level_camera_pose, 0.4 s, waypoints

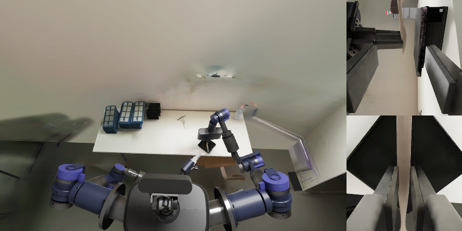R 231 1250 602, 0 100 -1, 100 0 6, 10. L 165 1265 508, 67 -3 74, 2 100 2, 40. Camera 1322, -1 83 56, 100 1 0
R558813400500600499600500506010 L541816377567497574502600502040

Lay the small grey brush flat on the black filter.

R558814401500600499600500506000 L541816377567498574502600502041
